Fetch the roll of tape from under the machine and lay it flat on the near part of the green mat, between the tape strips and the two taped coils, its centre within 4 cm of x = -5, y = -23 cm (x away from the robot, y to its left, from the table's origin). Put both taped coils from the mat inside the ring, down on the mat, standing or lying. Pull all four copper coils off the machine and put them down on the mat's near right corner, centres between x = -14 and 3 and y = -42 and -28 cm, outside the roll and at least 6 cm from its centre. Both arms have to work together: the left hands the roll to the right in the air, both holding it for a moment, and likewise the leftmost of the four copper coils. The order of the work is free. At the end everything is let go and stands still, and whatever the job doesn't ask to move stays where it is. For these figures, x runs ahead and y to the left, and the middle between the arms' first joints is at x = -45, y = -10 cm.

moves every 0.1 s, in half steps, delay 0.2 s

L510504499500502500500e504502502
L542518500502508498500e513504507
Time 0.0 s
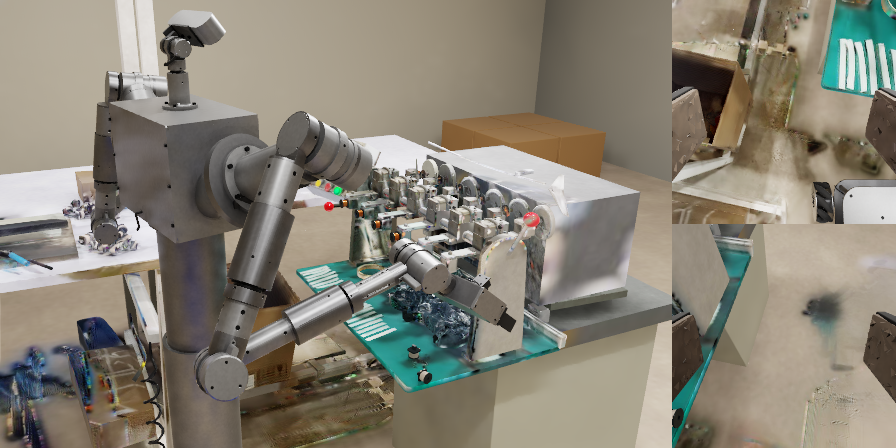C520 R578656542564562544558497419078e457632458 L442657724543583535559504419078e348648661

L580536499503514494500e523508510
L615552494503522490500e535510515
L640564487503526488500e544512522
L655574476503528488500e552512525
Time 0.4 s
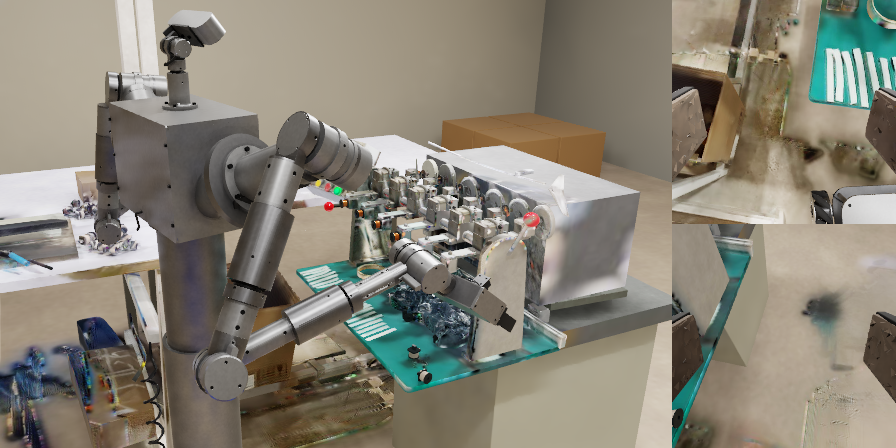C520 R578656542564562544558497419078e457632458 L454662724548582532553503415078e351649663

L664578467503530486500e560512528
L664580459503530484500e562510526
L655580456503528484500e562508526
L639576454503524484500e560506524
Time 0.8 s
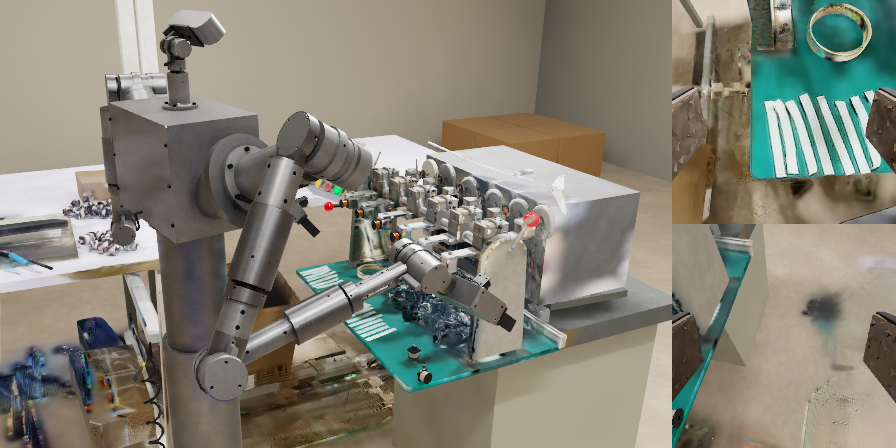C520 R578656542564562544558497419078e457632458 L482677720560577523536500407078e359651667

L622570457503520486500e556504521
L602562463503518488500e553502519
L581548471503514488500e543500516
L558532479503510490500e531500511
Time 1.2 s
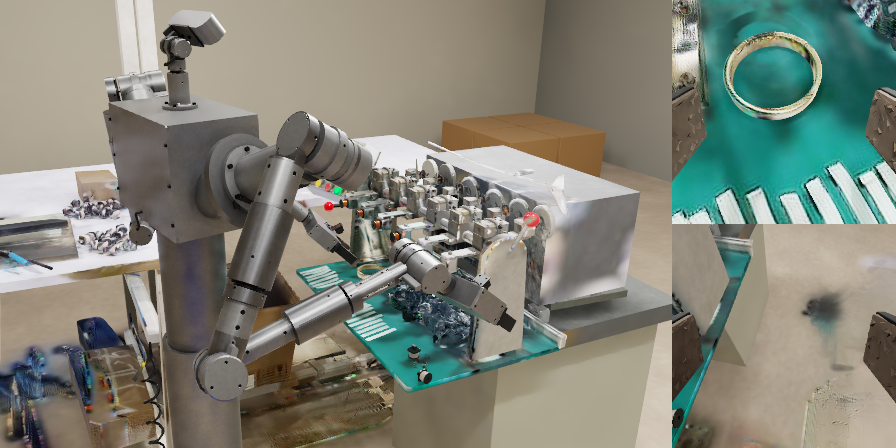C520 R578656542564562544558497419078e457632458 L513696709572568512517499402078e372652672

L533518487502506496500e522500506
L514504495e512500503
L506498499
L504496500
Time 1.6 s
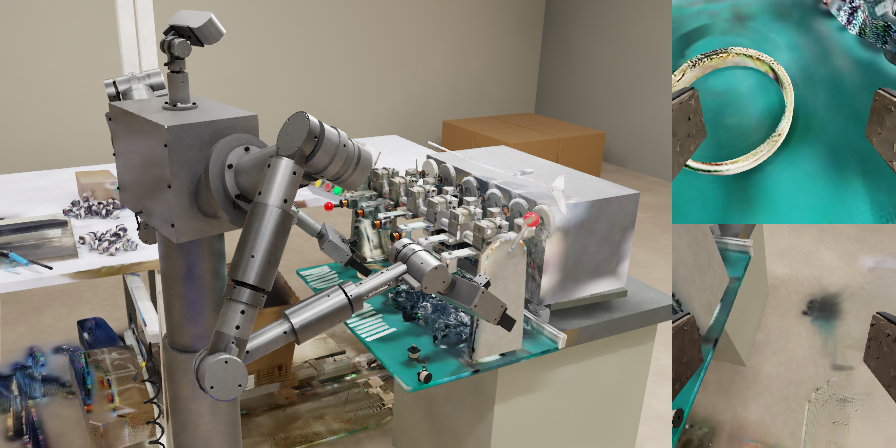C520 R578656542564562544558497419078e457632458 L523702705576564508512499401078e377652674

L504498500
hold
hold
hold
hold
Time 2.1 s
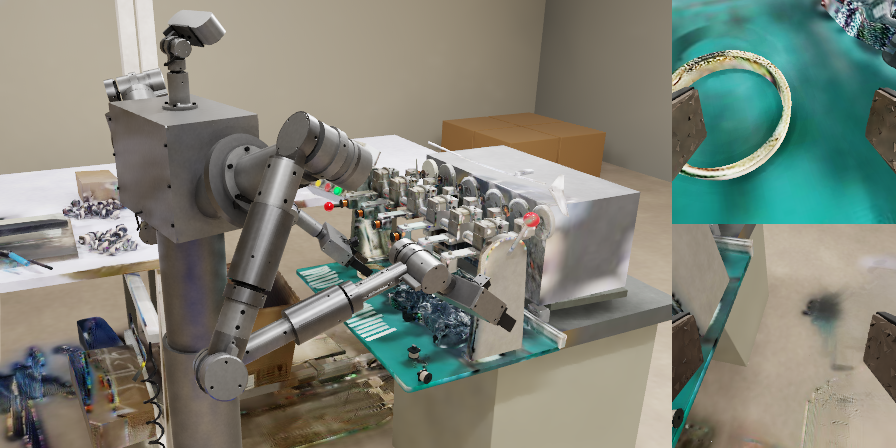C520 R578656542564562544558497419078e457632458 L524702705576564508511499401078e378652674

hold
L508504501500500500460
L518508502500500500460
L522508500500500498470
L522508500500500498487
L520510502500500500494
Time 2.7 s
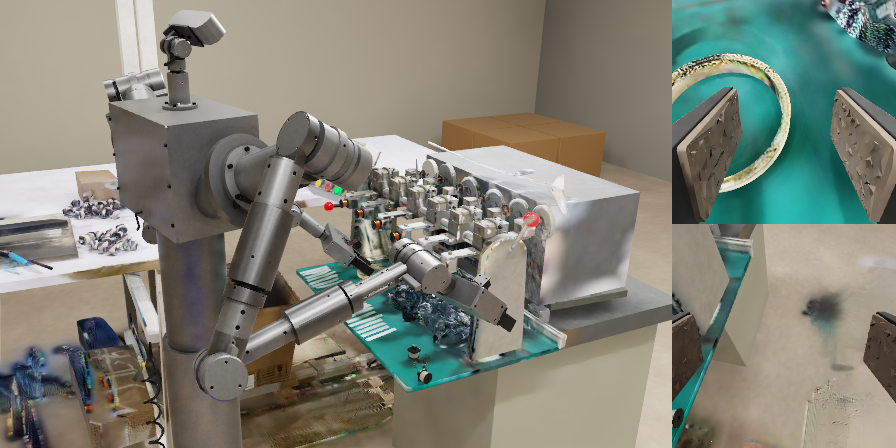C520 R578656542564562544558497419078e457632458 L526703705576564508511500401039e380652675

L520510502
L516514499
L510520499
L506518501
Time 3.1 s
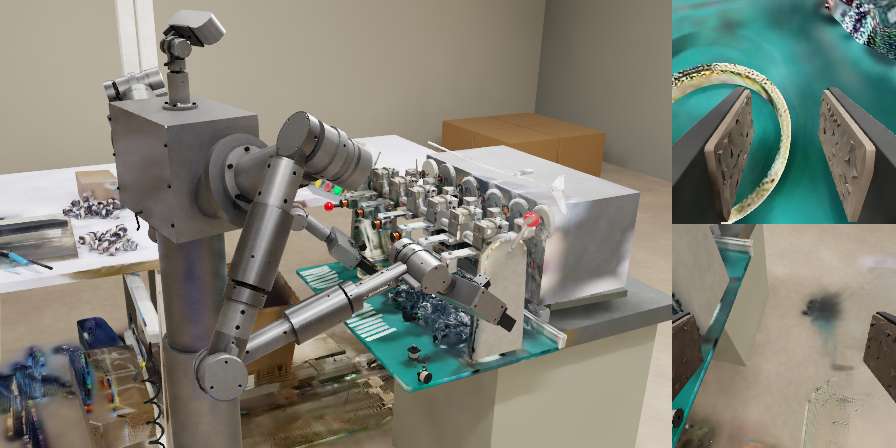C520 R578656542564562544558497419078e457632458 L530706705576564508511500401031e384652675

L504512500
L502506500500500500469
L500502500500500500469
L500498500500500500488
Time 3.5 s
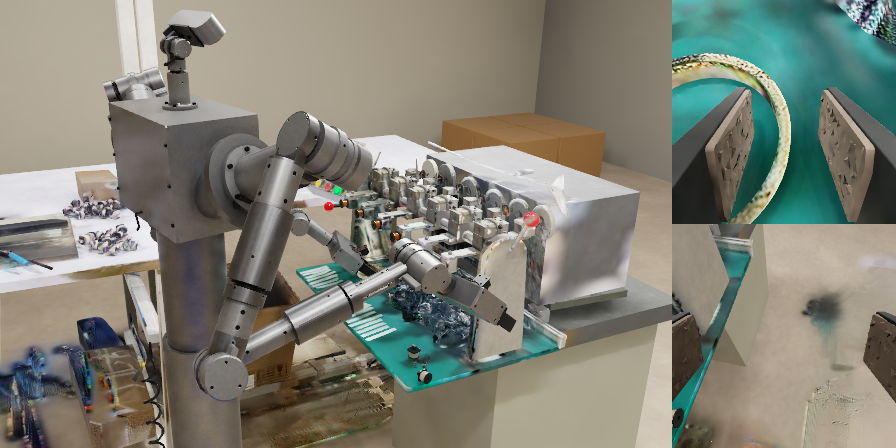C520 R578656542564562544558497419078e457632458 L531709705576564508511500401031e385652675

L500500500500500500495
L500500500500500500495
L500500500500500500495
L496488498
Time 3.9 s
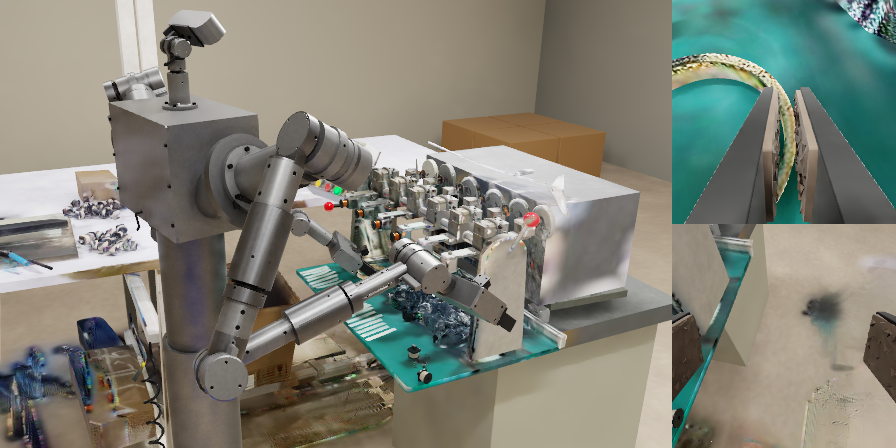C520 R578656542564562544558497419078e457632458 L531709705576564508511500401006e385652675

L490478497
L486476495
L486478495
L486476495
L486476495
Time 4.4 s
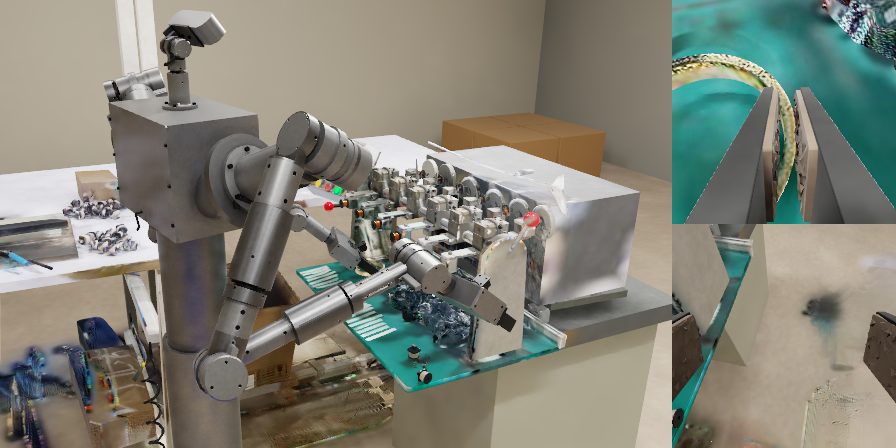C520 R578656542564562544558497419078e457632458 L530706705576564508511500401006e383652675

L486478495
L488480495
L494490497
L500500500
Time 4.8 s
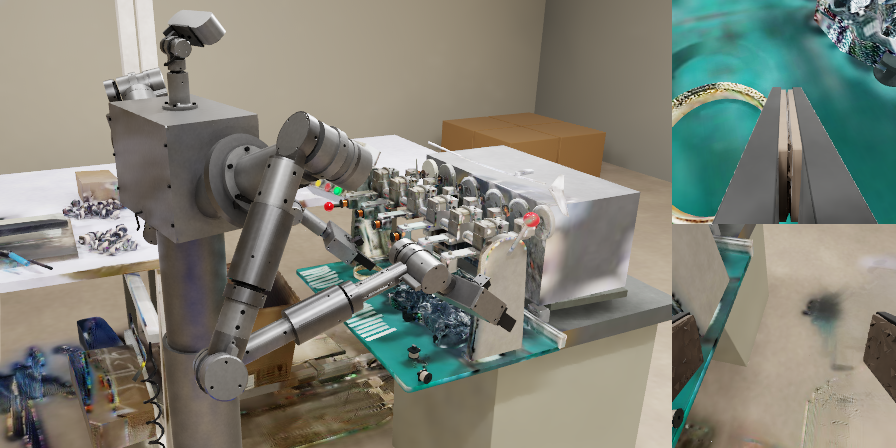C520 R578656542564562544558497419078e457632458 L527700704576564508511500401000e381652673

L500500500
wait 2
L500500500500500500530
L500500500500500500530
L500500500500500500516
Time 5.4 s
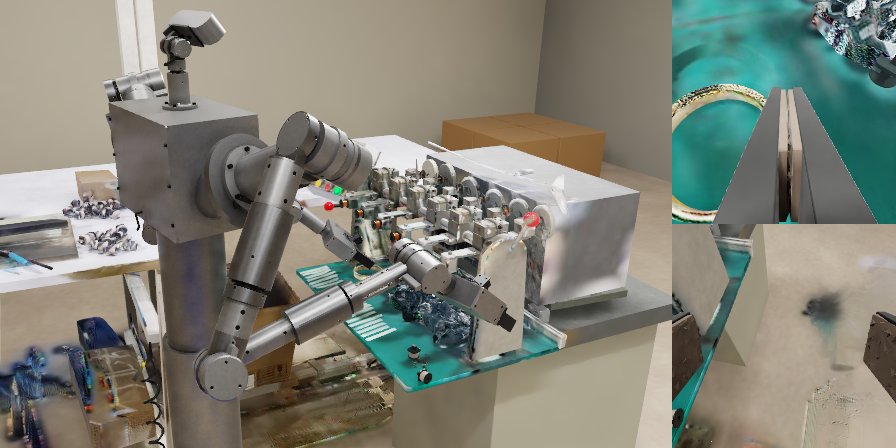C520 R578656542564562544558497419078e457632458 L526699703576564508511500401007e380652673

hold
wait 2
L500508502
L502516502
L502512502
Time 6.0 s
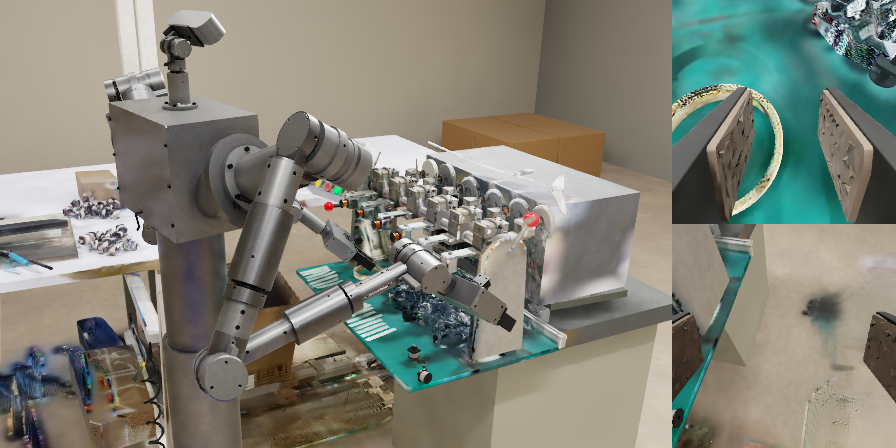C520 R578656542564562544558497419078e457632458 L526699703577564508511500401030e380652673

L500510502
L502512502
L502512502
L502508500
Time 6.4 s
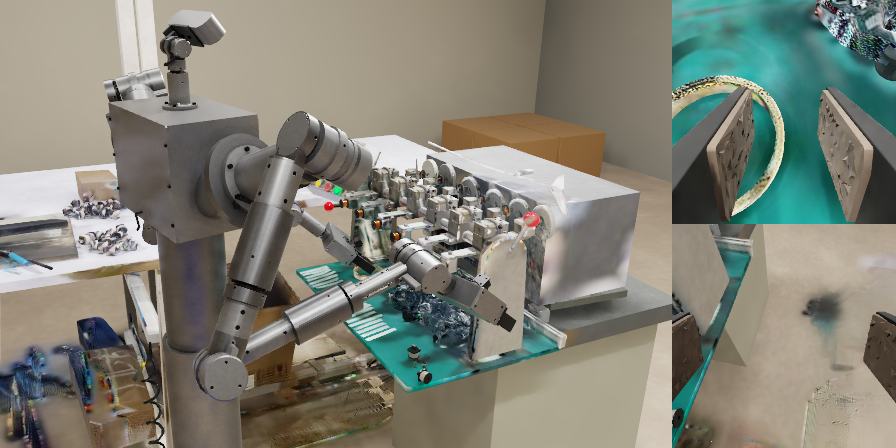C520 R578656542564562544558497419078e457632458 L526702704576564508511500401030e380652673

L502506500
L502508502
L502510502
L500508500
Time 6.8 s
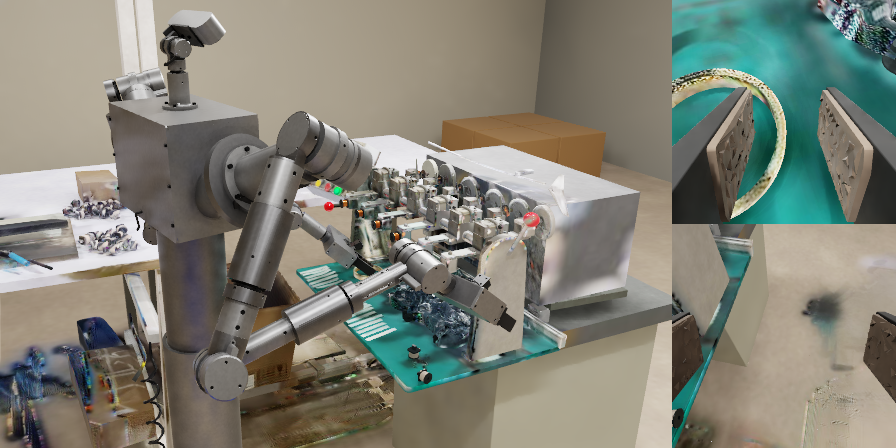C520 R578656542564562544558497419078e457632458 L527704704576564508511499401030e380652673

L500506500
L502506500
L502506500
L502504500
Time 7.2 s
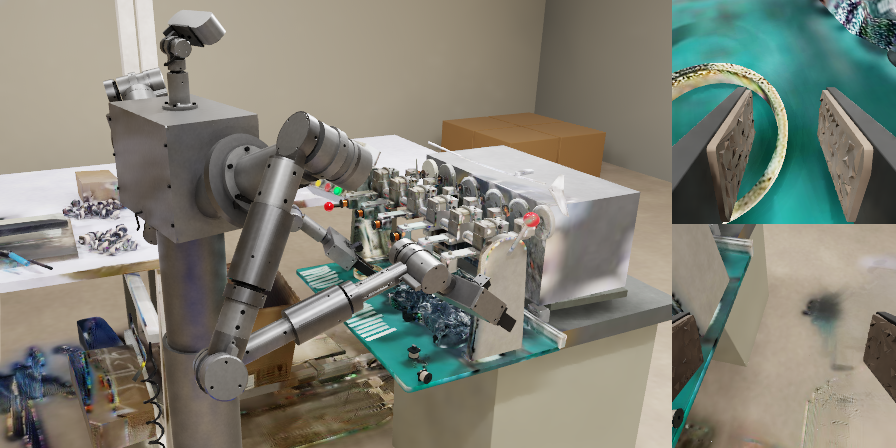C520 R578656542564562544558497419078e457632458 L527706704576564508511499401030e381652673

L502504500
L502504500
L502504500
L502504500
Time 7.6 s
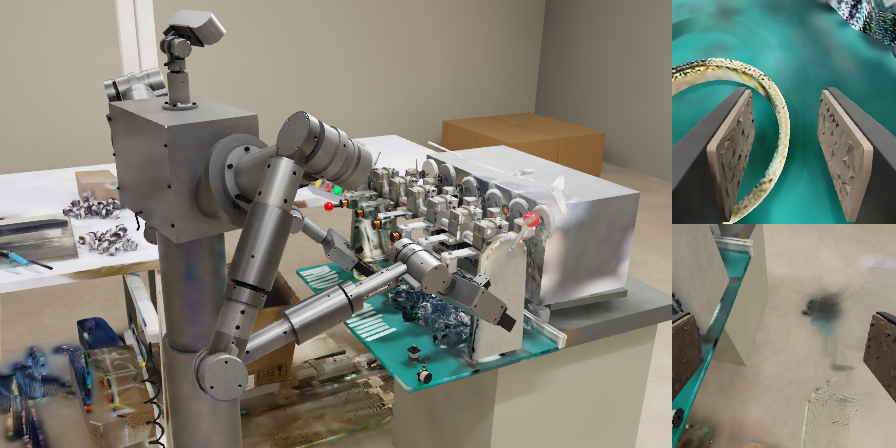C520 R578656542564562544558497419078e457632458 L527707704576564508511499401030e381652674

L502504498
L500504498
L502504500
L502504500
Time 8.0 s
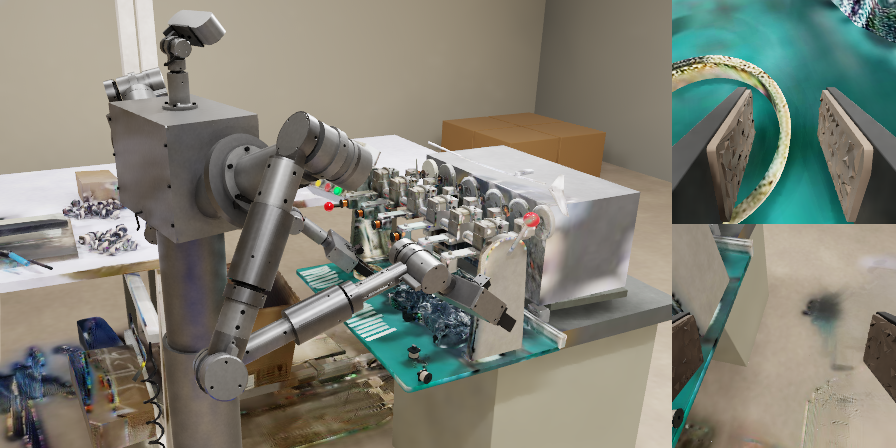C520 R578656542564562544558497419078e457632458 L527708704576564508511499401030e381652674

L502504500
hold
L502504500
L502502500500500500470
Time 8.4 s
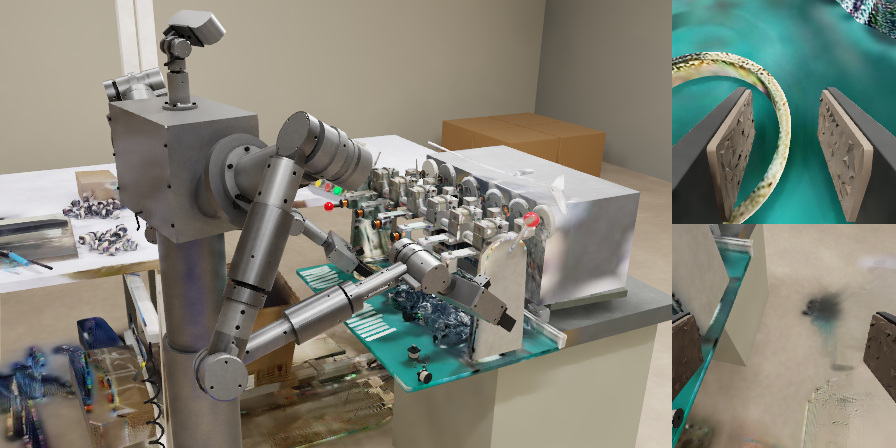C520 R578656542564562544558497419078e457632458 L528708704576564508511499401030e382652674

L500500500500500500470
L500500500500500500488
L500500500500500500495
L500500500500500500495
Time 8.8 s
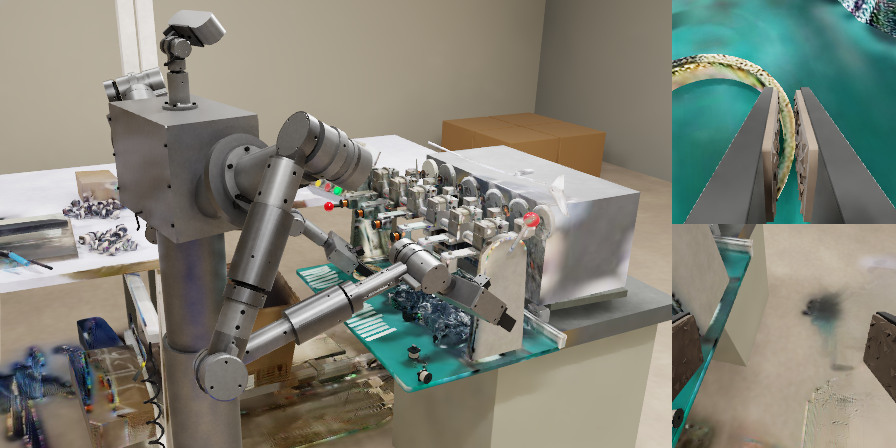C520 R578656542564562544558497419078e457632458 L528709705576564508511500401006e382652674

L500502500500500500495
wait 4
L494488497
L488478495
L486476495
L486478495
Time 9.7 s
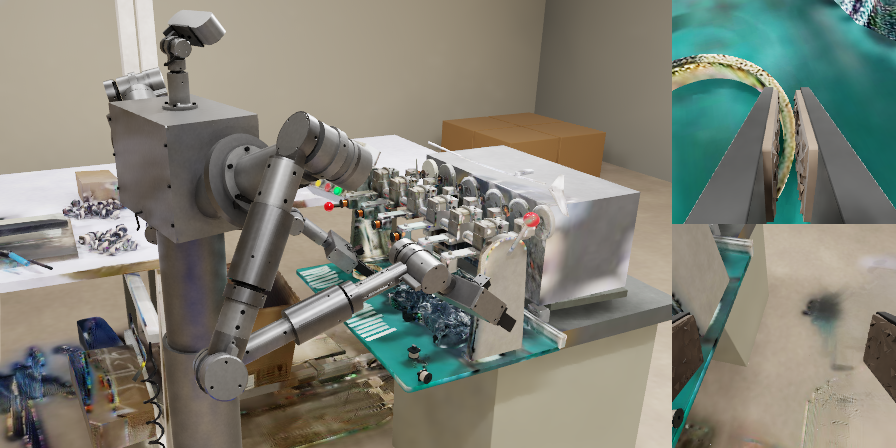C520 R578656542564562544558497419078e457632458 L527707704576564508511499401006e381652673

L486476495
L486476495
L488476495
L490480495
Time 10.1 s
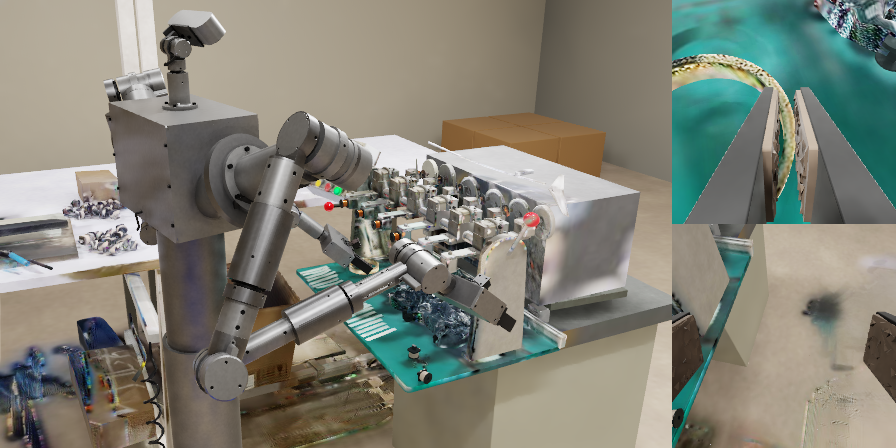C520 R578656542564562544558497419078e457632458 L525702703576564508511499401006e378653672

L494490497
hold
hold
hold
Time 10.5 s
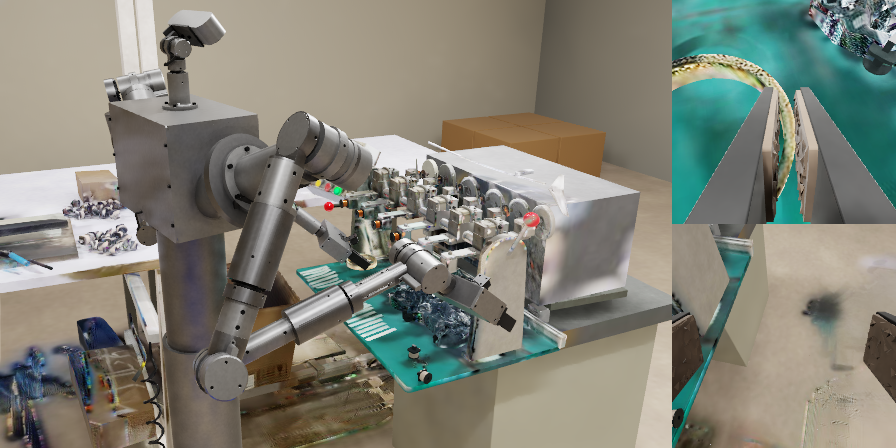C520 R578656542564562544558497419078e457632458 L523699702576564508511500401006e377653672

L501500492500504500495e500500504
L498500474500512502495e499498508
L495498449499522506495e497498512
L491496427501532506495e496498518
L485492404499542506495e494496522
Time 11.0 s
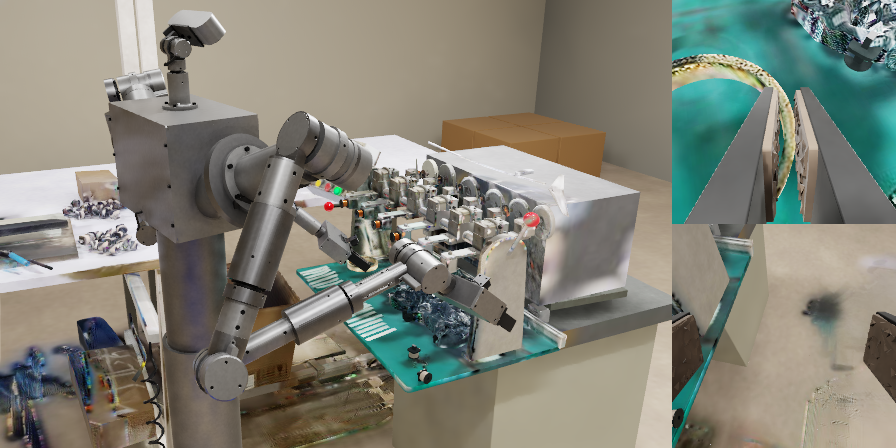C520 R578656542564562544558497419078e457632458 L523699697576565503505499400006e377652672

L474488385499550506495e494496526
L465482374500554502495e492494525
L458478368498558500495e492494525
L450474371496558498495e494494526
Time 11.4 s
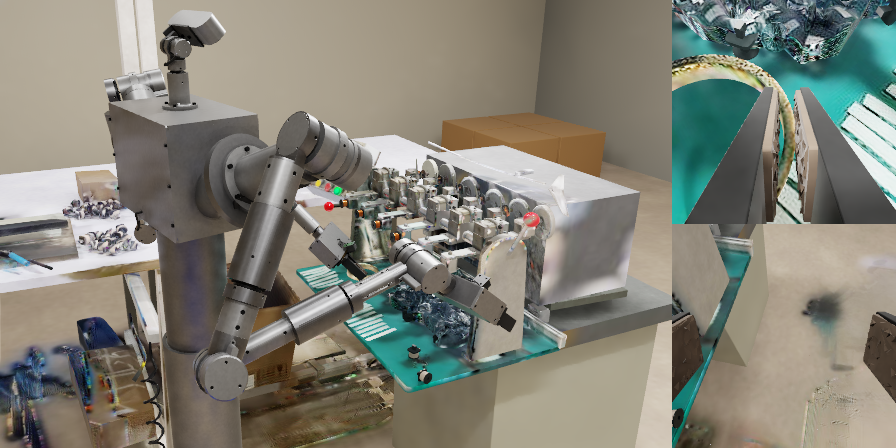C520 R578656542564562544558497419078e457632458 L519697675570568479472499404006e375652677

L446470383496552496495e494494522
L447472401496544496495e494494518
L455478426496536496495e497496514
L472488457498522498495e497498510
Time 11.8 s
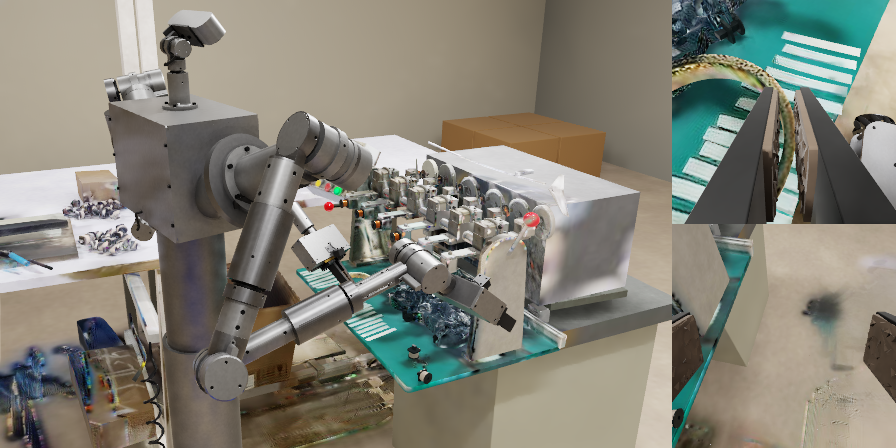C520 R578656542564562544558497419078e457632458 L508691649557566451436499423006e374651681

L489496485498508500495e500498504
hold
hold
hold
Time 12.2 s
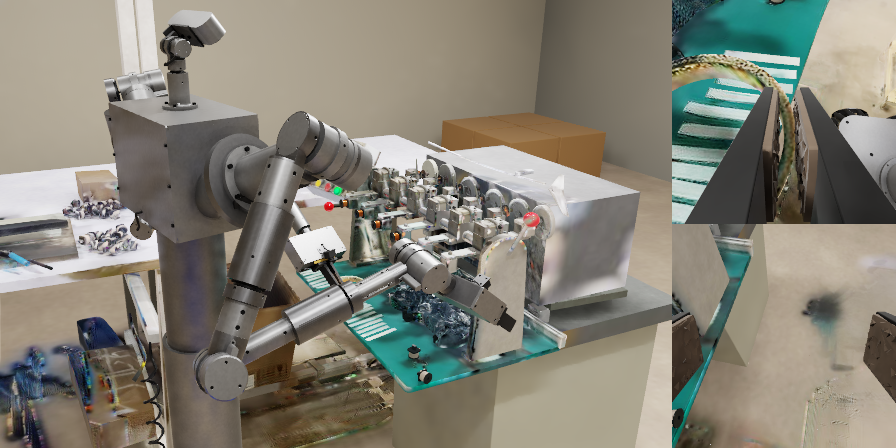C520 R578656542564562544558497419078e456632458 L503689641551564442426498433006e373650683

hold
R480508518500494502500e493500505
R432528566497480506500e478498518
R379540615495464510500e463498531
R351532639497458510500e459496536
R358514630501460506500e461494535
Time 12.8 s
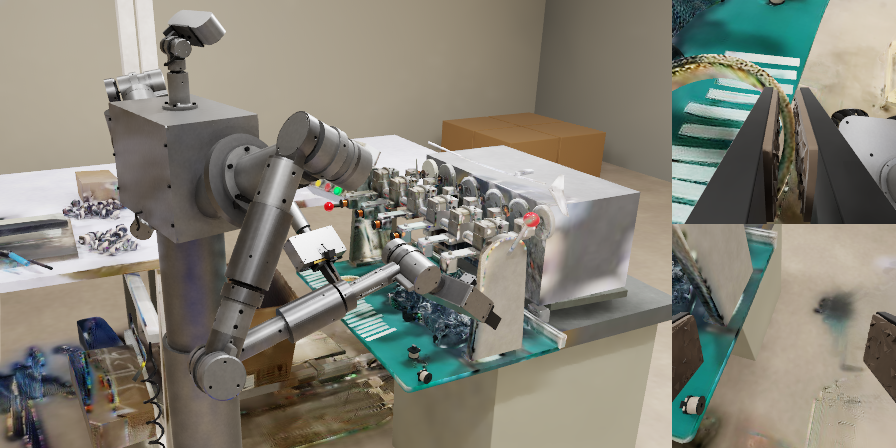C520 R568660552558565550567498426078e454632460 L503689641551564442426499433006e373650683

R402502585502472502500e472494524
R461500533500490502500e489498511
R493500505
hold
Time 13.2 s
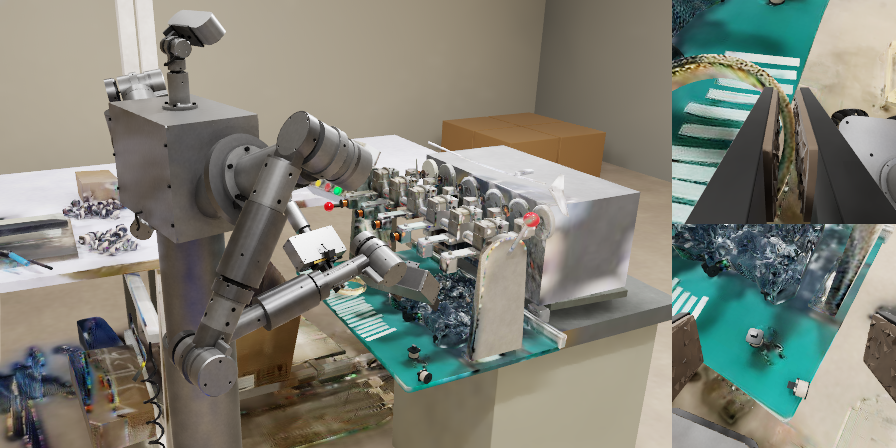C520 R544663574542567562583500444078e447631466 L503689641551564442426499433006e373650683

hold
hold
R499506510502498500500e504504500
R494518540504492502500e523520510
R485532579506484505500e548542524
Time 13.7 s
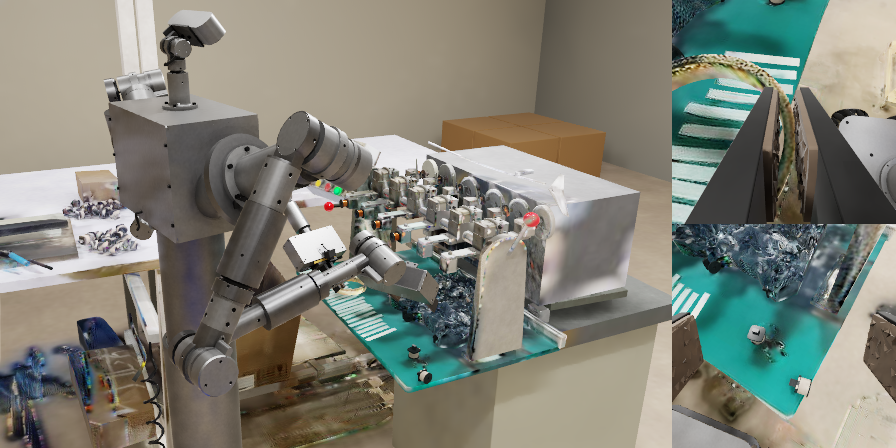C520 R544664574541567562583500444078e448632467 L503689641551564442426499433006e373650683

R477538616510476505500e569556540
R467542644510468505500e585564556
R457540663508464503500e600564571
R448534672506462501500e609558584
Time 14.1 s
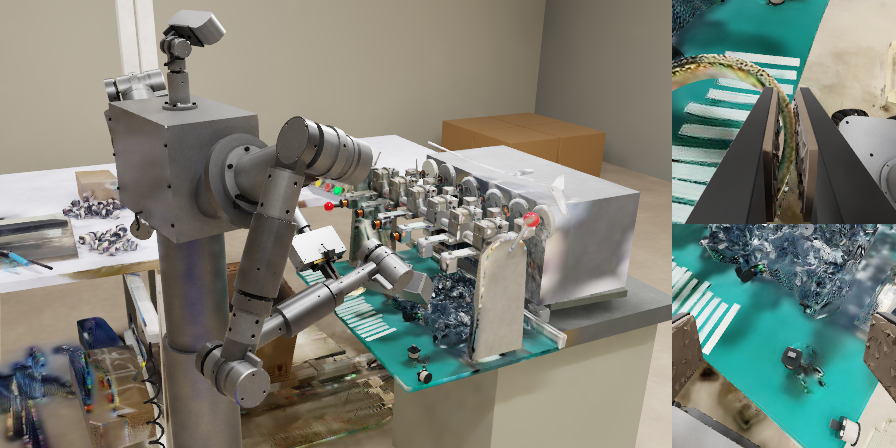C520 R540671593530565570590506456078e458641474 L503689641551564442426499433006e373650683

R444526672504460496500e610546594
R443520660501460494500e604534598
R447514638499464492500e594520595
R458508613499472490500e577508581
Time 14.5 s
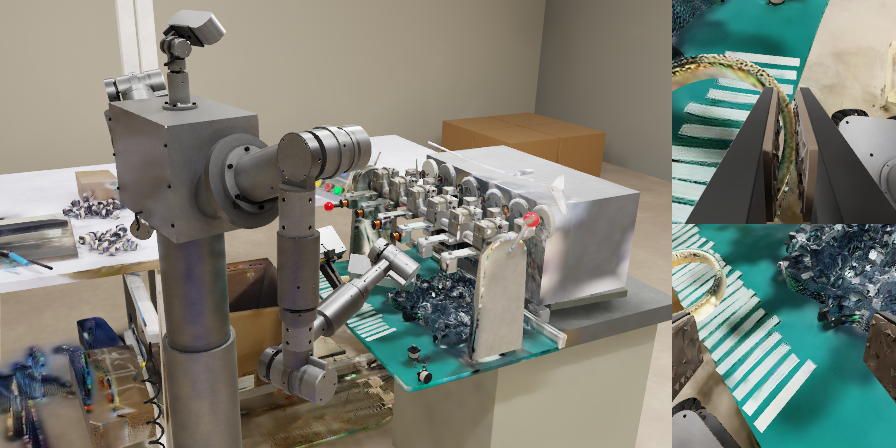C520 R529679628509563577598507483078e479651490 L503689641551564442426499433006e373650683

R468504581499480492500e556502563
R482500549498486496500e534500541
R494500520e514500517
R500500504
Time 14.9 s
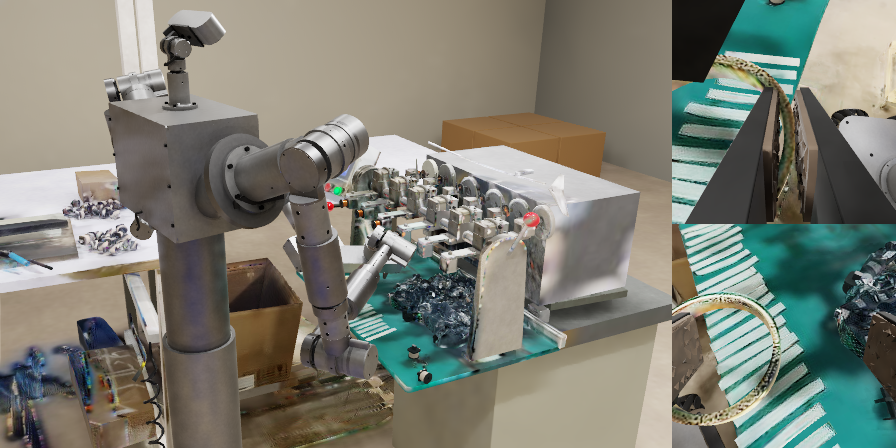C520 R520681649498564577600501502078e494654505 L503689641551564442426499433006e373650683

hold
hold
hold
R500506502500500500460
R500512504500500498460
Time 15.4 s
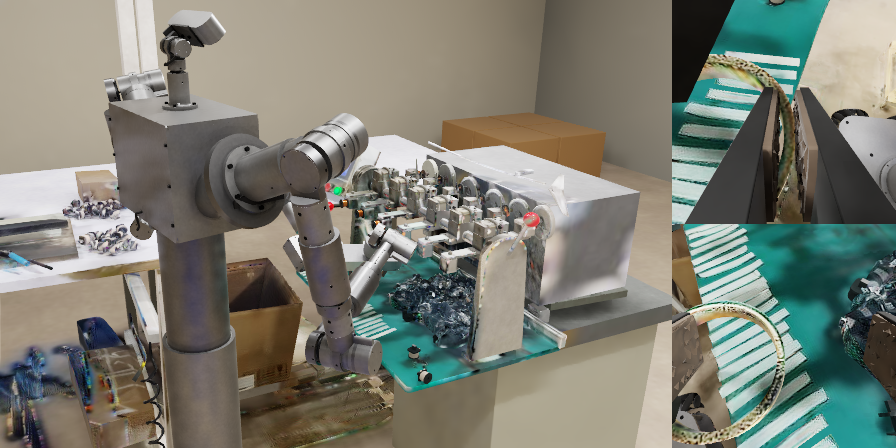C520 R520681650497564577600501504078e495653507 L503689641551564442426499433006e373650683

R500512504500500500467
R498512504500500500483
R500512504500500500493
R500512502
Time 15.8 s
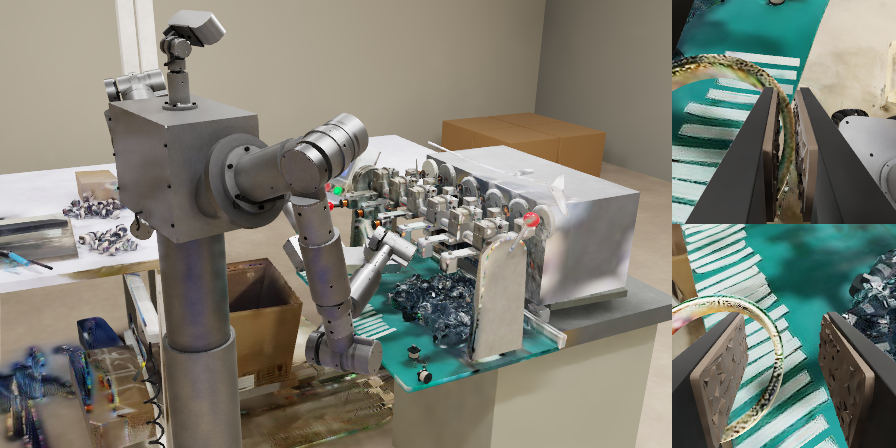C520 R520683651497564577600500504031e495653507 L503689641551564442426499433006e373650683

R500508502
R500508502
R500508502
R500508502
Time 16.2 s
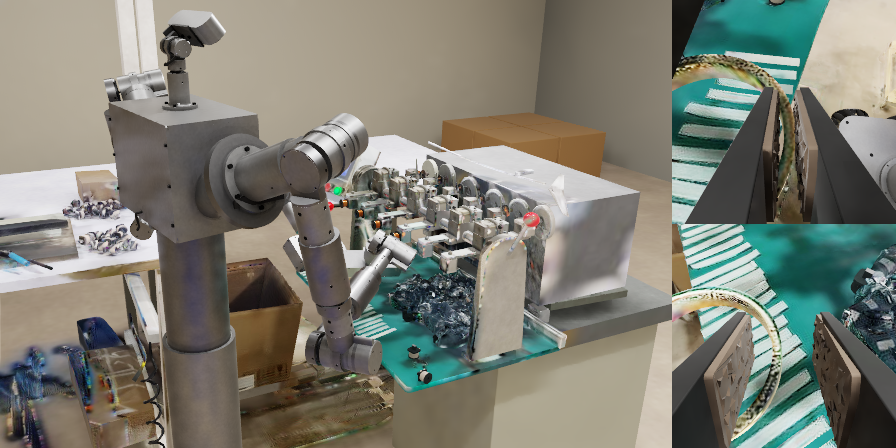C520 R520685651497564577600500504028e495653507 L503689641551564442426499433006e373650683

R498506504
R498508502
R500506502
R500506502
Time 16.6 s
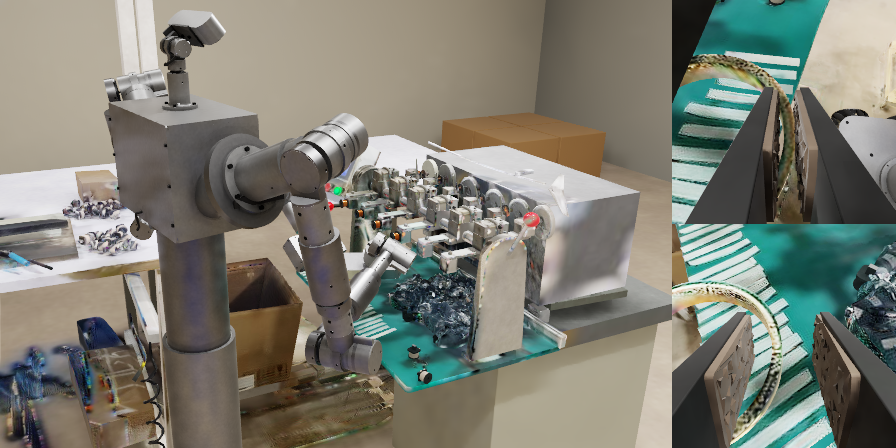C520 R520687651497564577600500504027e495653507 L503689641551564442426499433006e373650683

R500506502
R500506502
R500508502
R500508502
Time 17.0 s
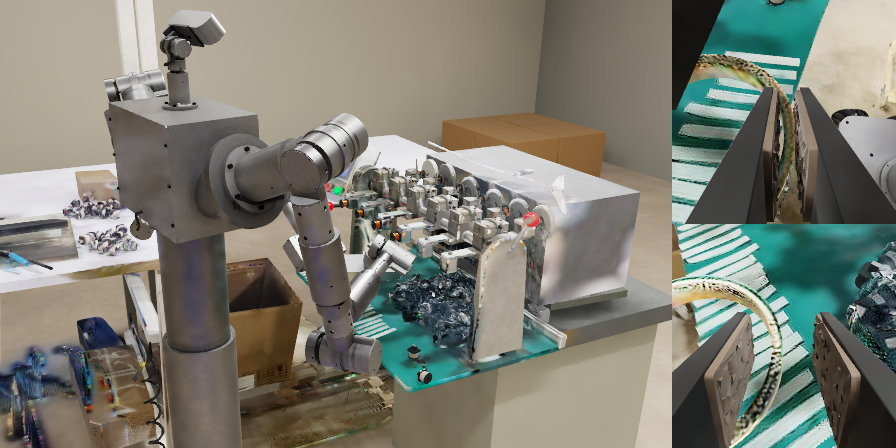C520 R520688652497564576600500504027e495653508 L503689641551564442426499433006e373650683

R500506502
R498502502500500500473
R498500500500500500473
R500500500500500500491
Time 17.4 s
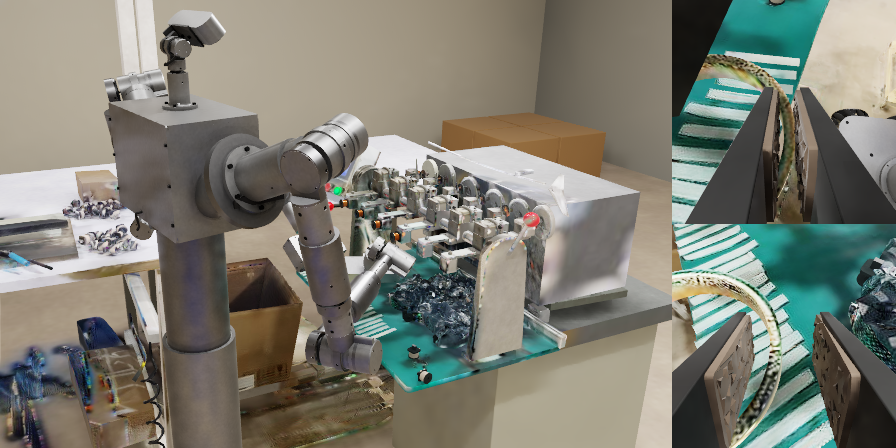C520 R520690652497564576600500504027e495653508 L503689641551564442426499433006e373650683

R502500500500500500494
R502500500500500498494
R500500500500500498494
hold
hold
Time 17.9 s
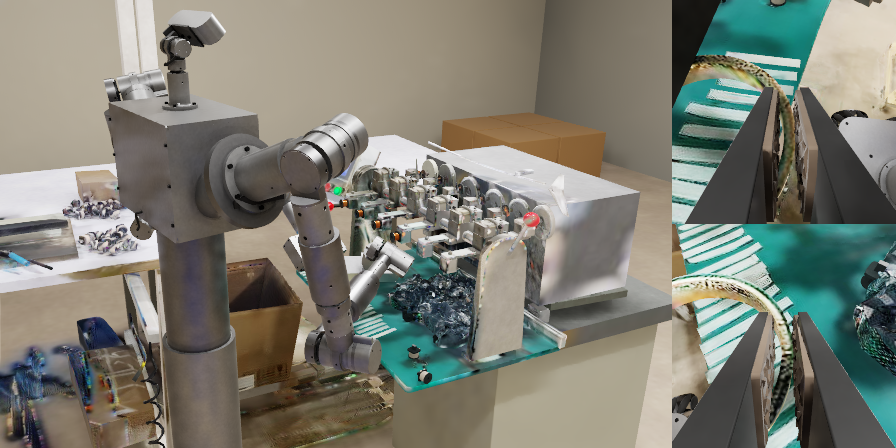C520 R519689653497564577600501504007e495653508 L503688641551564442426498432006e374650683

hold
hold
L502500500500500498521
L500500500500500500521
L500500500500498502509
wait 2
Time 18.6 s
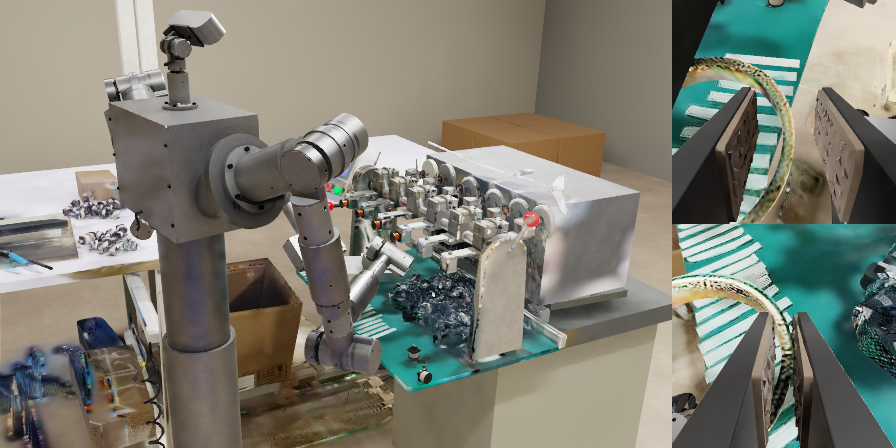C520 R519690653497564577600500504007e495653508 L503688641551564442425500433026e374650683

hold
L498488502500498500520
L495476506500500500520
L495472506500500500505
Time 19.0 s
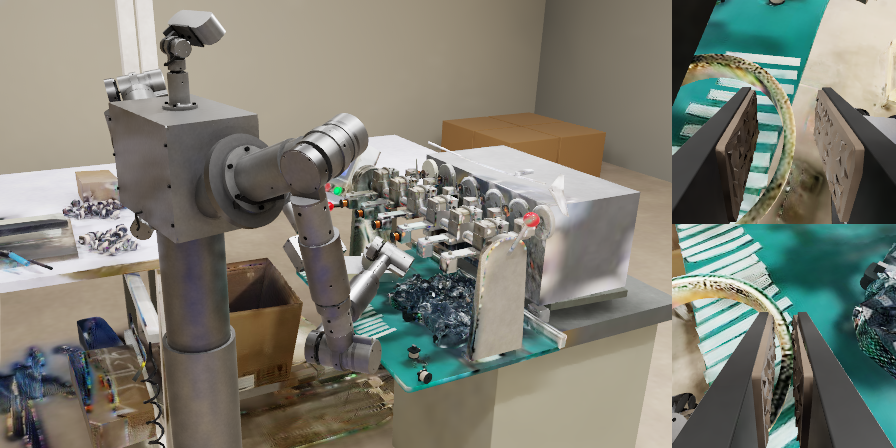C520 R519690653497564577600500504007e495653508 L503688641551564443426499433033e373650683

L495474506
L495472506
L495474508
L498484504
